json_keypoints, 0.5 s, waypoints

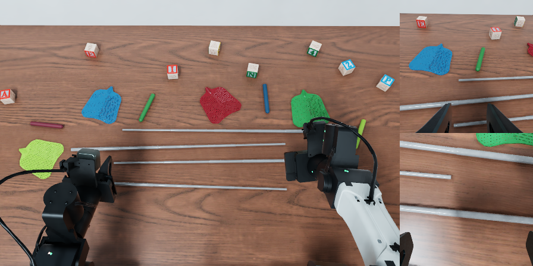R 294 -262 83, 51 4 -86, 12 -99 3, 91. L 266 221 142, 92 -13 -38, -12 -99 5, 30. Camera 3 -16 893, 41 2 -91, 1 -100 -2
{"right": {"points": [232.5, -266.4, 185.6, 287.5, -206.8, 81.3, 301.1, -316.9, 84.5]}, "left": {"points": [155.9, 236.6, 187.7, 263.0, 196.4, 143.7, 268.9, 246.1, 141.1]}}

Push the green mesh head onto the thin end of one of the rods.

{"right": {"points": [347.6, -282.9, 199.8, 380.8, -224.5, 85.9, 395.5, -334.5, 87.8]}, "left": {"points": [183.6, 214.0, 177.8, 272.2, 145.2, 128.5, 293.2, 190.6, 128.2]}}
